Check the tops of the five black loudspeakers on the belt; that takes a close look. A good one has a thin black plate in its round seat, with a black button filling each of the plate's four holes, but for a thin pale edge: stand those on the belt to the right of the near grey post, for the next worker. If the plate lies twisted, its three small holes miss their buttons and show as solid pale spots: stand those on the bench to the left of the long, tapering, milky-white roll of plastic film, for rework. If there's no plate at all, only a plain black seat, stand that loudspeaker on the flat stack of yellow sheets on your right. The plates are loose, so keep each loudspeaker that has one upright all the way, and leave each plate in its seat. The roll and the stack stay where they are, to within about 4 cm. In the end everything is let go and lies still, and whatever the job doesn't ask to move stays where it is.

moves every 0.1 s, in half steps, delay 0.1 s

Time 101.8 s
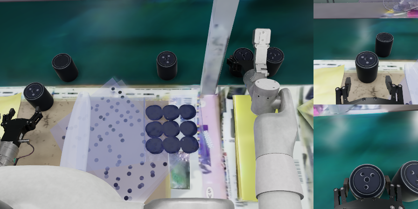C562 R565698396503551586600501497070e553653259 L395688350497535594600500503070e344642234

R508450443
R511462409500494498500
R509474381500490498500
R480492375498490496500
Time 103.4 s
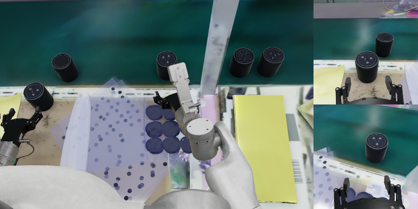C562 R499691364472551581594499534070e547654236 L395688350497535594600500503070e344642234

R369490546502482502500
R369492546502482502500
R369488548504482502500
R369492546502484502500
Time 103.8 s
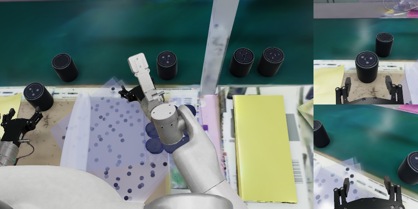C562 R472691372461551577589500546070e538662252 L395688350497535594600500503070e344642234

R367490547502484502500
R367490545502484502500
R367492545502486502500
R371492544502488500500e413500573
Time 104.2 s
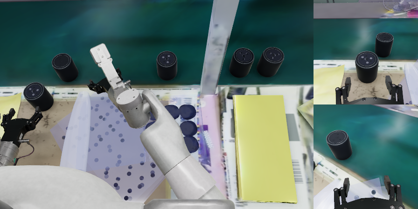C562 R446692380452551572583500555070e524666268 L395688350497535594600500503070e344642234

R373490542502490502500
R396490532502492502500
R424492524502494502500
R463494515
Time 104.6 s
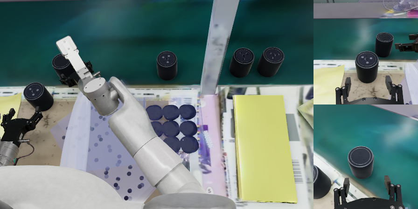C562 R424692387447550569579500561070e510665279 L395688350497535594600500503070e344642234

R489494507e499494516
R500496504e507496509
R504498504
R504500504
